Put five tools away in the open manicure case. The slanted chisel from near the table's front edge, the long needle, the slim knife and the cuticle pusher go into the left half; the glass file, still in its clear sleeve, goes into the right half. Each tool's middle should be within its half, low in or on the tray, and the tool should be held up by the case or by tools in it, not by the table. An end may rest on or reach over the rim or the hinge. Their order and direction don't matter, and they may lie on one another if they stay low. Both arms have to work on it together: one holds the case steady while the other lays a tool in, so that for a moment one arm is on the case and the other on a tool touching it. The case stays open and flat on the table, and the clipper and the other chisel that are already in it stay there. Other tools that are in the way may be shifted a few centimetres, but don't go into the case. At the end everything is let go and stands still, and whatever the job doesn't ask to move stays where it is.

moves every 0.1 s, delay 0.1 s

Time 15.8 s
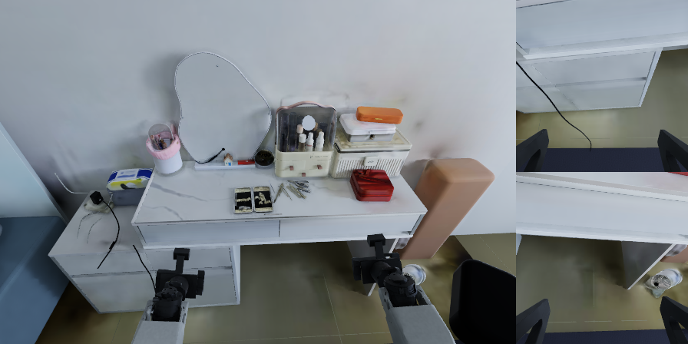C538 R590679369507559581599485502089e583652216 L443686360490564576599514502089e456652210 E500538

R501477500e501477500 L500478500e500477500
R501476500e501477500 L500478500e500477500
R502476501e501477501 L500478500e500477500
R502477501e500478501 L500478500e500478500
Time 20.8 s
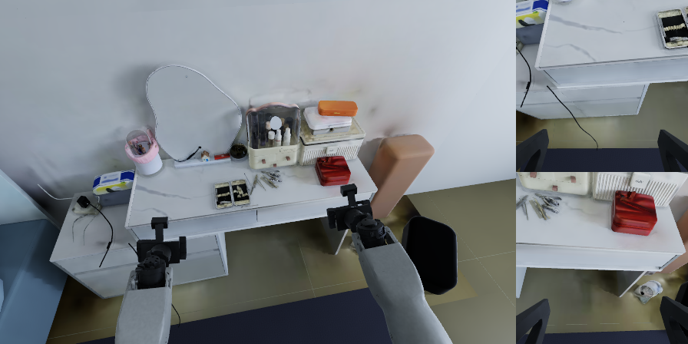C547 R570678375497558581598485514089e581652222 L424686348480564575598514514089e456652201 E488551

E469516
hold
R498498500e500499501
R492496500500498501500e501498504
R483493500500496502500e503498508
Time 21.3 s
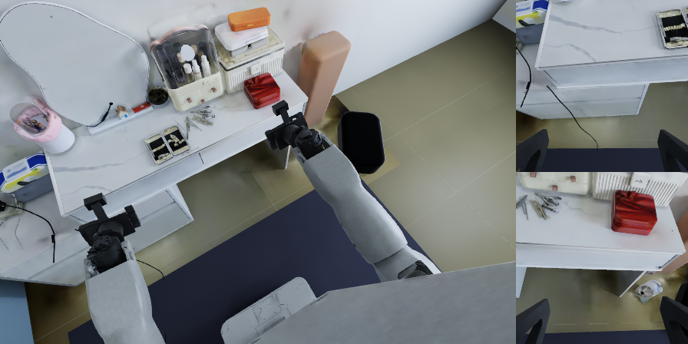C563 R519677384467559574586486549089e586650248 L394685306454564562586514549089e477650181 E472562

R472489500501495502500e504497514
R466486500501493502500e506496519
R463485500501492502500e508495524
R461485499500491503500e510494527
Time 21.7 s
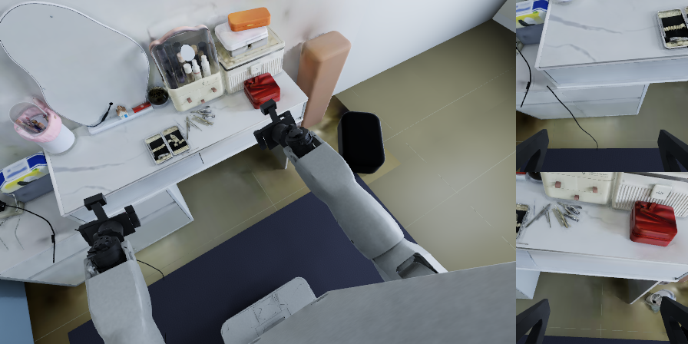C563 R507674382459557571582489556089e588649252 L394685306454564562586514549089e477650181 E472562

R459486496500490502500e511492530
R459488493500489501500e512491532
R461491491499489500500e513489534
R465495489499489500500e514487536
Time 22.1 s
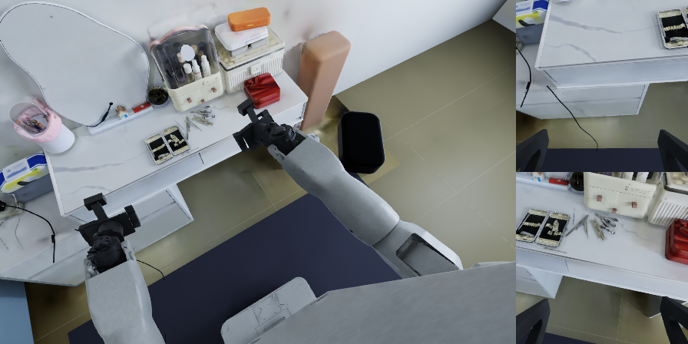C563 R489670377446557562572493569089e591647263 L394685306454564562586514549089e477650181 E472562

R470499487498489499500e516485537
R476505485497490497500e517483538
R483509486497490495500e518481538
R491513486496491494500e519479538
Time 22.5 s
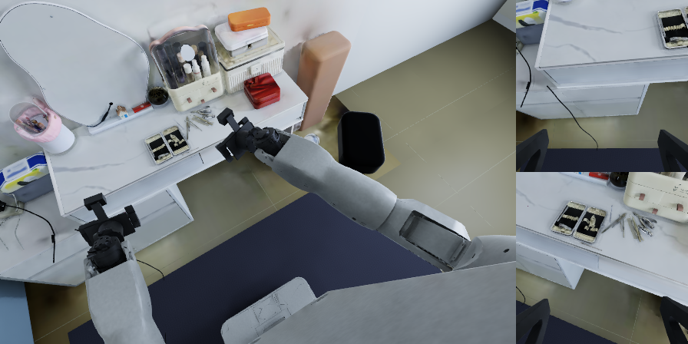C563 R474674365438563547558497582089e598641279 L394685306454564562586514549089e477650181 E472562

R500517488495493494500e520477537
R509521490495494493500e521475535
R518525493495495491500e522474533
R526526496495496490500e522473531
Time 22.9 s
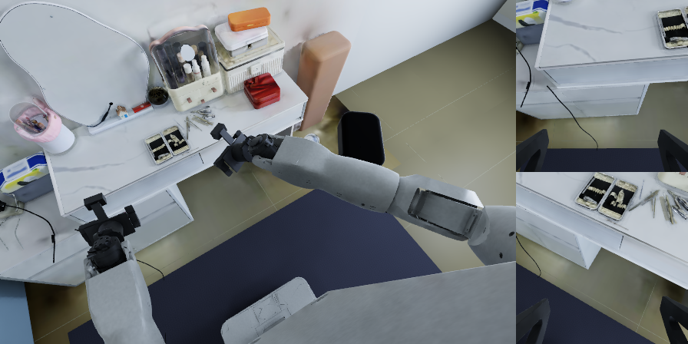C563 R475685356440573533548500588089e605633292 L394685306454564562586514549089e477650181 E472562

R533526499495498490500e522472528
R539526502495499490500e522471526
R544527503495500490500e522471523
R547524506496502490500e521472520
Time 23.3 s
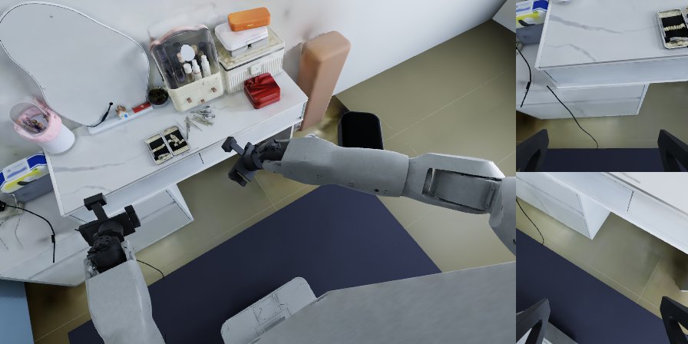C563 R488698352450584523545502589089e613623302 L394685306454564562586514549089e477650181 E472562

R548521508496503490500e520473518
R547518508496503491500e518475515
R545514509497503492500e517477512
R543512508498504492500e516479510
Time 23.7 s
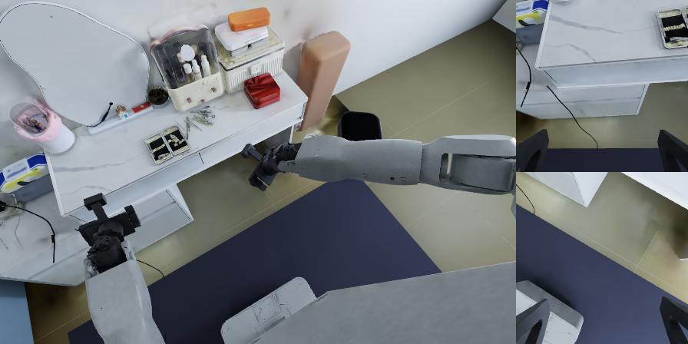C563 R506708353462591518548502588089e620614308 L394685306454564562586514549089e477650181 E472562

R538510507498504493500e513482508
R530507506498503495500e510485506
R523503506499502497500e508488504
R514500505e505492503
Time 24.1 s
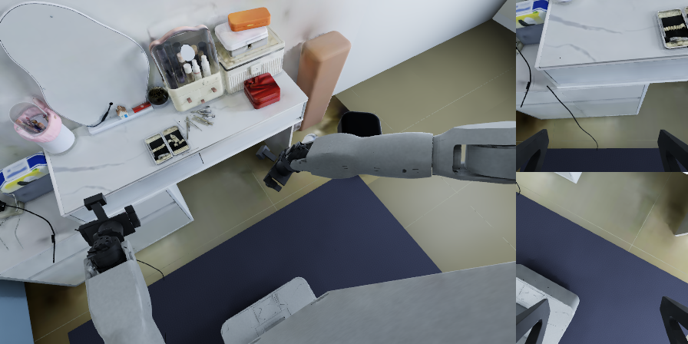C563 R519712354471594517552501586089e624609310 L394685306454564562586514549089e477650181 E472562

R506499504e502496501
R501499502
hold
hold
